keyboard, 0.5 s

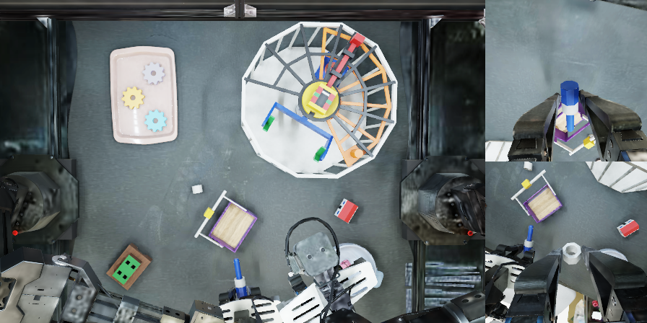R 108 636 -197, -24 95 20, 89 13 43, 21. L 4 796 -300, -1 100 0, -99 -1 -17, 22. Camera 897, 1 100 -3, 100 -1 0

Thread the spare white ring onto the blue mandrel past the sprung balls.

R> a44 f26 w15 k11 e4 l6 x10 L> x22
